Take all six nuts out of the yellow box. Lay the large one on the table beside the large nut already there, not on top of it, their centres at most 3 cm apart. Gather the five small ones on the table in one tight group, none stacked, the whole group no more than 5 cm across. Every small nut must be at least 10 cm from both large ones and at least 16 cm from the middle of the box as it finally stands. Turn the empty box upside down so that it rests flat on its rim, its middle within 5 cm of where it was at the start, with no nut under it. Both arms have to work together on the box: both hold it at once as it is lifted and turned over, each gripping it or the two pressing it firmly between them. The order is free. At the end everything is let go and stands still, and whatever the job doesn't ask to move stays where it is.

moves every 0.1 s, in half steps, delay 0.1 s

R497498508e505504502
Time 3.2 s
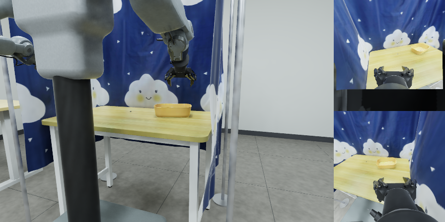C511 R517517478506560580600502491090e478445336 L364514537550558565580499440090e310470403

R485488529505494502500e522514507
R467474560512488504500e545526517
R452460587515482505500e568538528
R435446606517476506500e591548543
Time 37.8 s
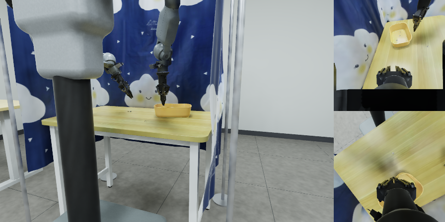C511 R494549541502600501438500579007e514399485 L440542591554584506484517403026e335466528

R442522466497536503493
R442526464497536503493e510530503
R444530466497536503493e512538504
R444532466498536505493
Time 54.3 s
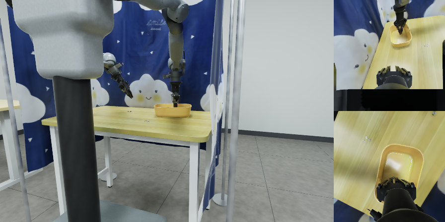C511 R514562561499600498483502599010e513426491 L440542591554584506484517403026e335466528

R459426464
R455454459
R449470451
R470480471
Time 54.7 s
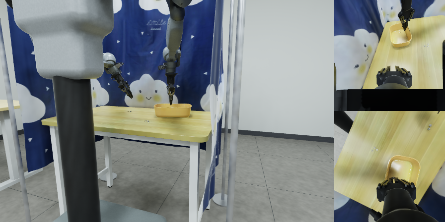C511 R506550554500600498484502599010e518412486 L440542591554584506484517403026e335466528

R468492472
R458504462
R444508448
R466502468
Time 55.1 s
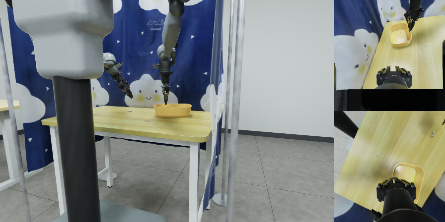C511 R498549546500600498484502599010e519408484 L440542591554584506484517403026e335466528

R467508470
R459516466
R451522455
R451528456e489502511
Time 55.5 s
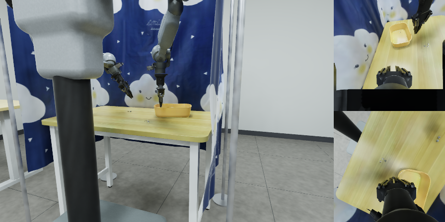C511 R491552539500600499484501599010e519407483 L440542591554584506484517403026e335466528

R451532456e486508514
R466526466
R472528470
R474530478
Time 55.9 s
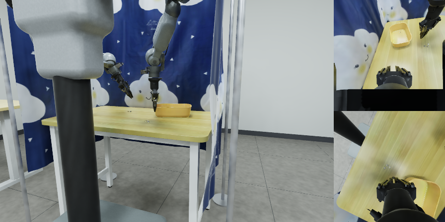C511 R483557532499600499484501599010e518409485 L440542591554584506484517403026e335466528

R474526476
R478522483
R483520489
R486520490
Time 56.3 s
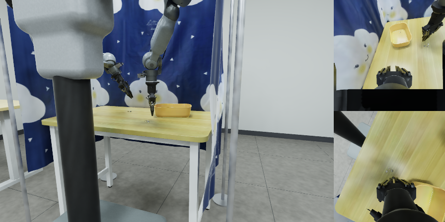C511 R479562528499600498484502599010e517412487 L440542591554584506484517403026e335466528

R489514493
R492512497
R494512500
R494512500
